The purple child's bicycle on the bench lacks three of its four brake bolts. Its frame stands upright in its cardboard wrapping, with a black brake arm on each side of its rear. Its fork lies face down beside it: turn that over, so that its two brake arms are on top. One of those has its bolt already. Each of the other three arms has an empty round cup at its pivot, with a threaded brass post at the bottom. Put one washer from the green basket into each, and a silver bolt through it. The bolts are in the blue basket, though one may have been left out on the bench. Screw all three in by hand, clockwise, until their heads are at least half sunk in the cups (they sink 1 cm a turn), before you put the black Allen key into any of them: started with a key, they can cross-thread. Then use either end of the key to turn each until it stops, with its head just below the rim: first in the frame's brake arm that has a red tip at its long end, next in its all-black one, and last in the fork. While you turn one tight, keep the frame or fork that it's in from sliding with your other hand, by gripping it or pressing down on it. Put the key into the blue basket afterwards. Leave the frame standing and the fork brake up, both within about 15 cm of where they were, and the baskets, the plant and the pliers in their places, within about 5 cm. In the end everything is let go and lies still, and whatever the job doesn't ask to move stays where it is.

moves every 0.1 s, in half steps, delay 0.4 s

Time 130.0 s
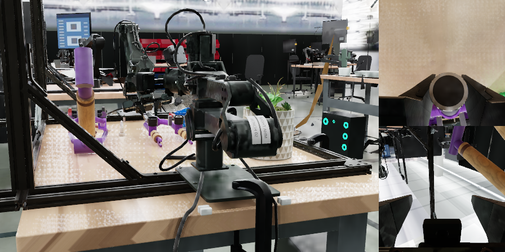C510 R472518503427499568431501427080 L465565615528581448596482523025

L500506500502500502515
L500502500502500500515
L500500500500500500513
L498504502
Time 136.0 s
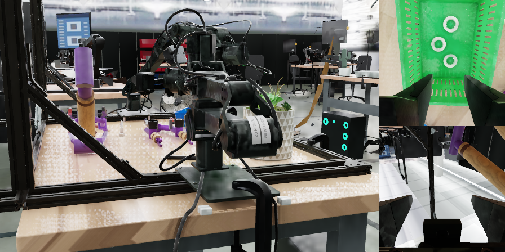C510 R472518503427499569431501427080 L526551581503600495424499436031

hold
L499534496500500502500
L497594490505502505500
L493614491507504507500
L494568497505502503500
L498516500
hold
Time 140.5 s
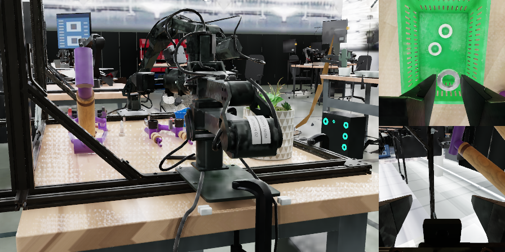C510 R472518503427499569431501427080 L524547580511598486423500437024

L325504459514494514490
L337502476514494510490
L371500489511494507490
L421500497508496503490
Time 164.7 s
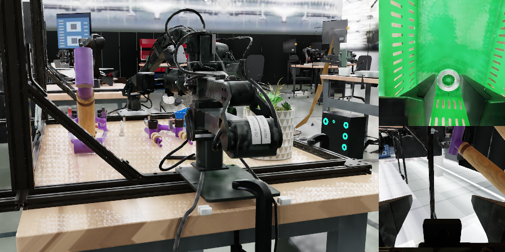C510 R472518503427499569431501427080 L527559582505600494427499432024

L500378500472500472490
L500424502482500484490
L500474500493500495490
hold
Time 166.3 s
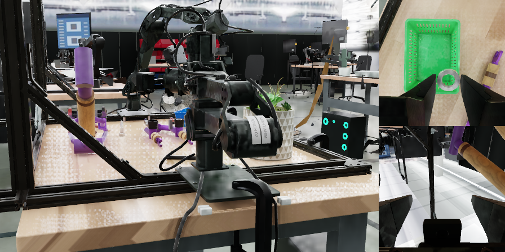C510 R472518503427499569431501427080 L517530576521594472421500439024

L304526470505548493490
L307524490503548494490
L323522506503544494490
L347520517501540494490
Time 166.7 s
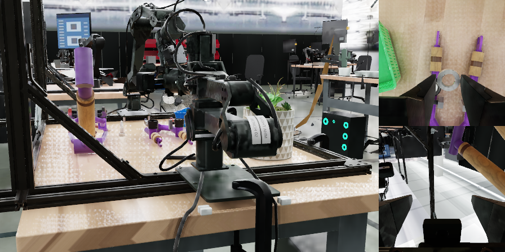C510 R472518503427499569431501427080 L483534562516594470406504465024

L374516523501534494490
L408512523501524496490
L446508516500514498490
L481502507
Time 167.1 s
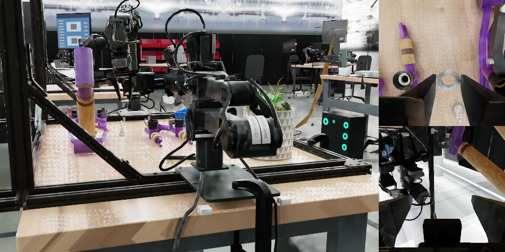C510 R472518503427499569431501427080 L446538561510594469400510497024

hold
hold
hold
hold
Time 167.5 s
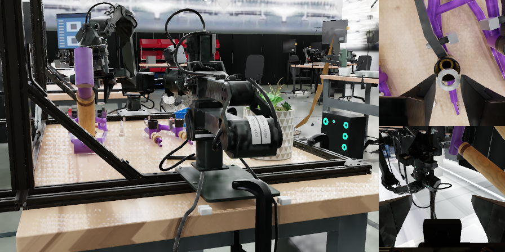C510 R472518503427499569431501427080 L430540565507594467401512513024

L502502498
L500506498
L501510496
L501510496
L501510496
L501512496
L501510496
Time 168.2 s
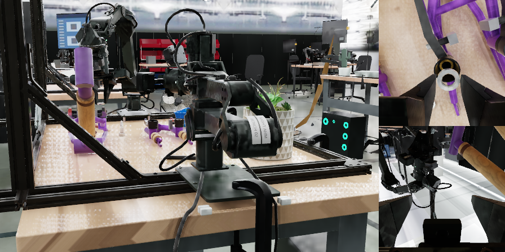C510 R472518503427499569431501427080 L430541564507594467401512512024

L499510496
L501510496
L501512496
L501510496
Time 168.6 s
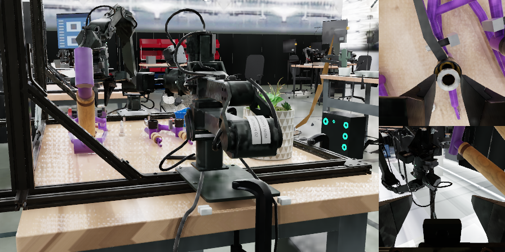C510 R472518503427499569431501427080 L430543564507594467401512512024

L500508498
L500502498500498500514
L500502500500498500510
L500500498500500500508
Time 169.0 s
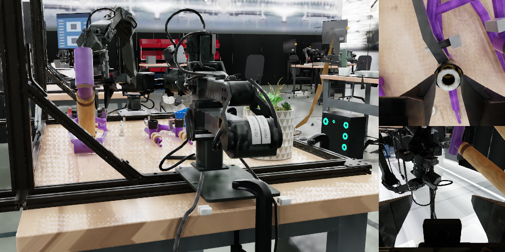C510 R472518503427499569431501427080 L430545563507594467401512512024

hold
hold
hold
hold
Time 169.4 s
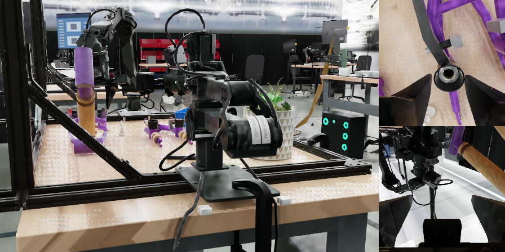C510 R472518503427499569431501427080 L430545563508594467401512511033

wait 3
L497476510500500500495
L495452519500500500495
L496462515
L501486504
hold
hold
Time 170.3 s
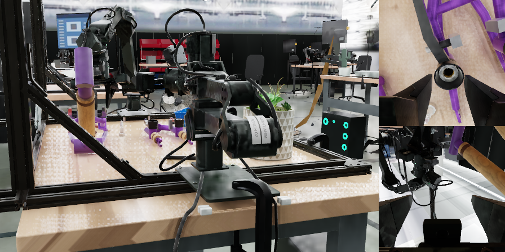C510 R472518503427499569431501427080 L430543563508594467401512512031

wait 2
L508502503502498500500
L535504507502490502500
L571508515505478503500
L605514526508466503500
L625516539511458505500
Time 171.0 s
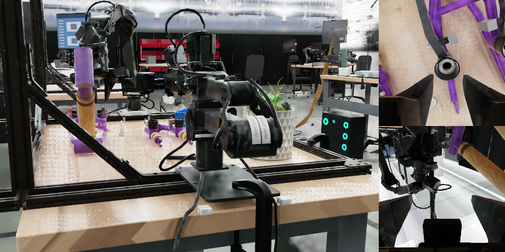C510 R472518503427499569431501427080 L430539565508594467401512512029

L641518557511452509500
L652520576512444511500
L650522594512440513500
L644522611512436513500
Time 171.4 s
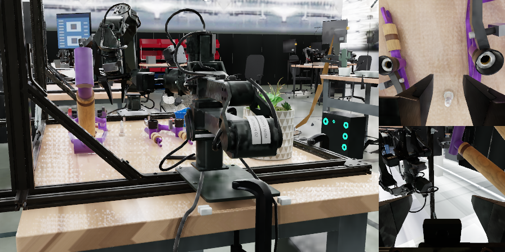C510 R472518503427499569431501427080 L446541568511596473401510495029

L628518624510434515500
L611518632508434515500
L591518635508436515500
L572514629506440515500
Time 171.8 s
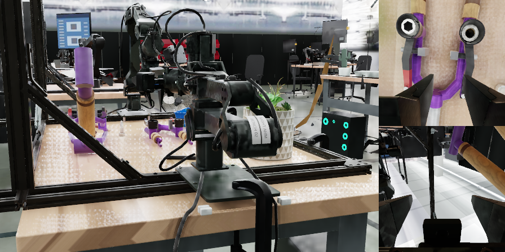C510 R472518503427499569431501427080 L479545587513598487412505453029

L553512622504446514500
L535510606502452512500
L520510588503460510500
L511506563501472508500
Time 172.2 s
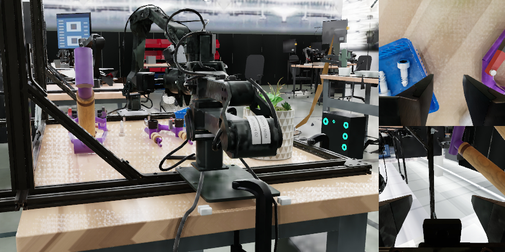C510 R472518503427499569431501427080 L497548611507600497437502422029

L505504538501484506500
L502502516500494502500
hold
hold
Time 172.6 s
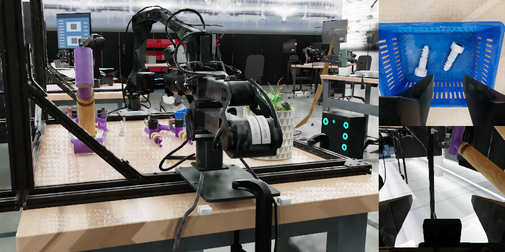C510 R472518503427499569431501427080 L504550633499600500467500406029

hold
hold
hold
L501508504503504504500
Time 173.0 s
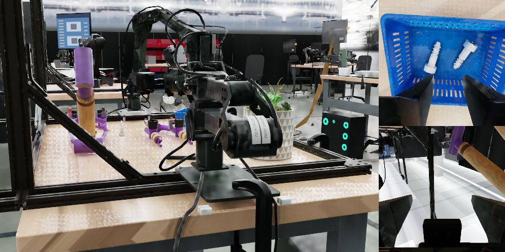C510 R472518503427499569431501427080 L505550634498600500469499405029

L498528514510516515500
L498550527516528526500
L494562533517536532500
L492558533515534532500
L493538523509524523500
L497516510503512510500
hold
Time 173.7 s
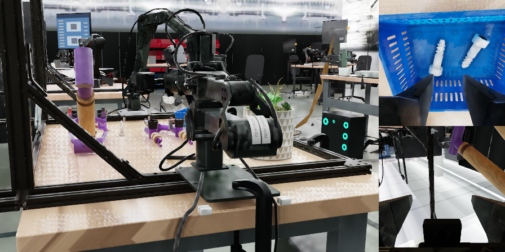C510 R472518503427499569431501427080 L504559638484598509454501411029

hold
hold
hold
L500504502
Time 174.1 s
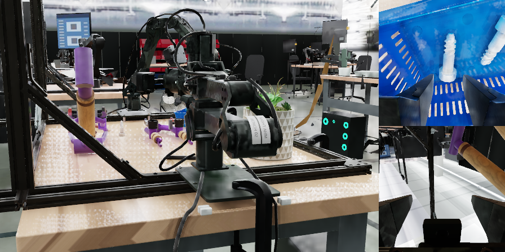C510 R472518503427499569431501427080 L503564641476596514444498417029

L498508500
L498510502
L498510502
L498510502
L496510503
L496510501
L498510500
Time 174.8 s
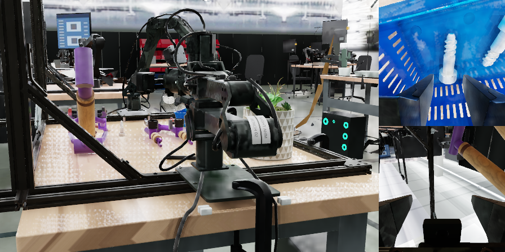C510 R472518503427499569431501427080 L503565641476596515444498417029

L498510500
L498506502
L498502502500498500472
L500500500500500500472
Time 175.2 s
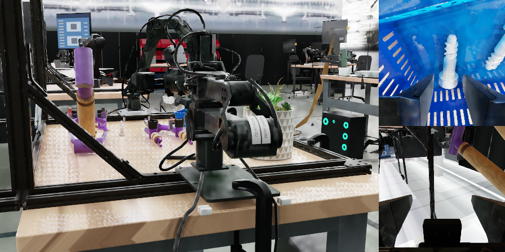C510 R472518503427499569431501427080 L502567642476596515444498417029

L500500498500500500482
L500500498500500500482
L500498500500500500482
hold
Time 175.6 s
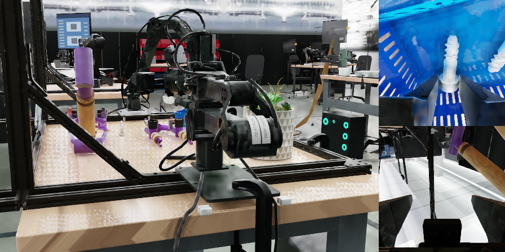C510 R472518503427499569431501427080 L502568642476596515444499417020

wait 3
L500468500
L500434500
L500416500
L498416500
L498450500507468495490
L500484500515436492490
L500502500519418489490
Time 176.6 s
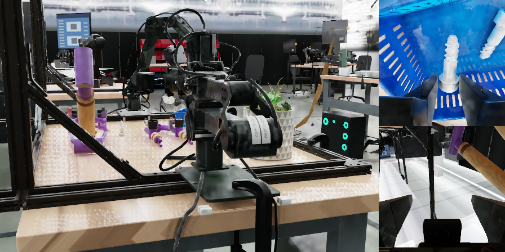C510 R472518503427499569431501427080 L502560642476596515445499417020

L500502500516418488490
L500500502516420488490
L500500500518420487490
L500500500511452492490
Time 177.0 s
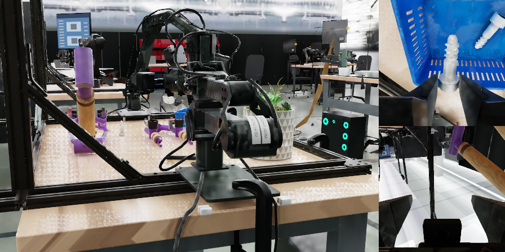C510 R472518503427499569431501427080 L502551642475596515469507405020

L500500500504484497490
hold
hold
L499500490497498496490
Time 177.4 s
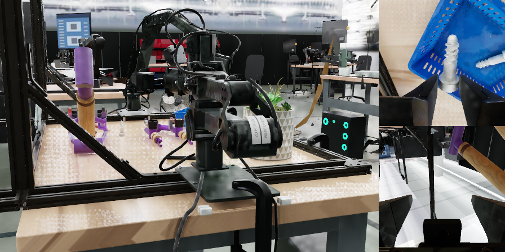C510 R472518503427499569431501427080 L502551643476596514522520405020

L499498462490496487490
L496494424480494474490
L489484388469492466490
L473472362457492466490
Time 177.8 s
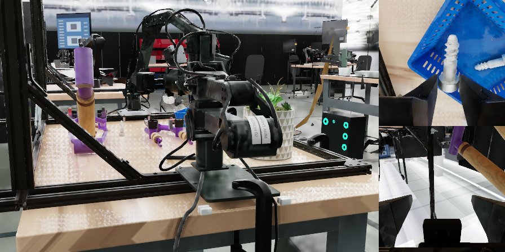C510 R472518503427499569431501427080 L502551643477596514525520405020

L455458349446492471490
L432444344438494478490
L413432354436498487490
L402428376437502497490
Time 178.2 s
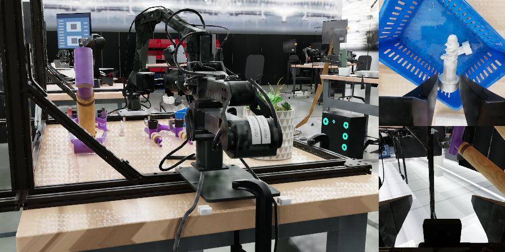C510 R472518503427499569431501427080 L500549627494600499531501405020

L404430404444504504490
L416444433459506508490
L446464463475504507490
L478486487490502503490
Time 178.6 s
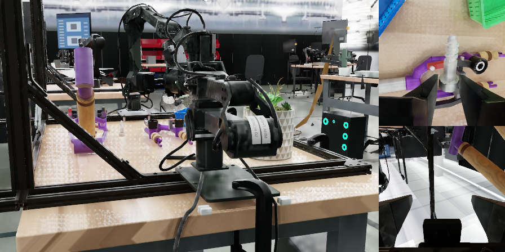C510 R472518503427499569431501427080 L484537594509588454532454417020

L496498499
hold
hold
hold
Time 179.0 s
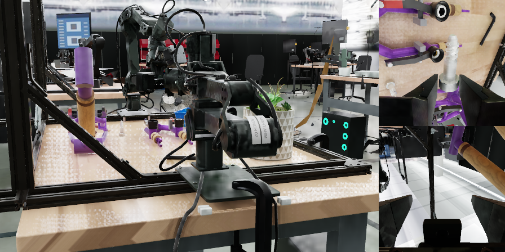C510 R472518503427499569431501427080 L473529585505577437532439428020

R500490500500500500460
R500480500500500500460
R500484500500500500464
R500496500500500500483
R500502500500500500494
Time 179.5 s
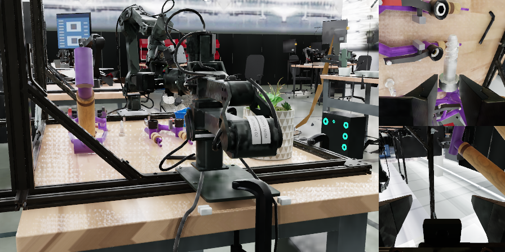C510 R472518503427499569431501427074 L473529585505577437532439428020

hold
hold
hold
hold
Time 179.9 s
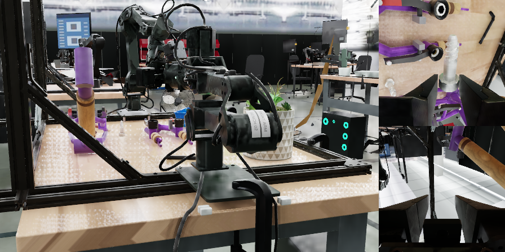C510 R472515503427499569431501427033 L473529585505577437532439428020

R500498502
R501494506503502495500
R503488510507504491500
R502482516510504486500
R505476524514508482500
R504472532517508477500
R505470540519510475500
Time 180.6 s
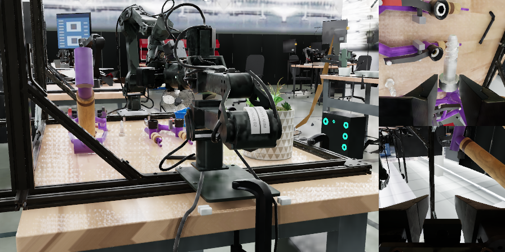C510 R472515503428499569431504428033 L473529585505577437532439428020

R507468550520510471500
R506468558522510469500
R505470568523512464500
R502476576523512463500
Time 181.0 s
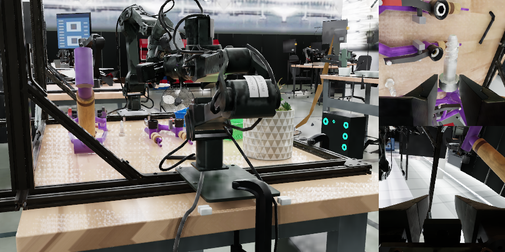C510 R473510508431502573429520432033 L473529585505577437532439428020

R506482586523512461500
R505488592523510459500
R506496600522510457500
R506502602522510457500
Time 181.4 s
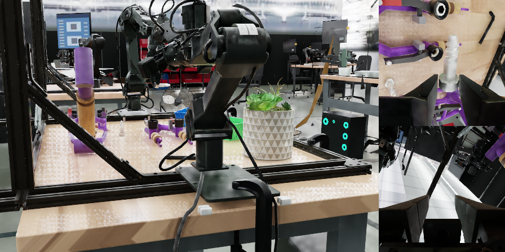C510 R474504520437505578432546442033 L473529585505577437532439428020

R506516606520510455500
R506524604520508455500
R506536604518508455500
R507542598517508459500
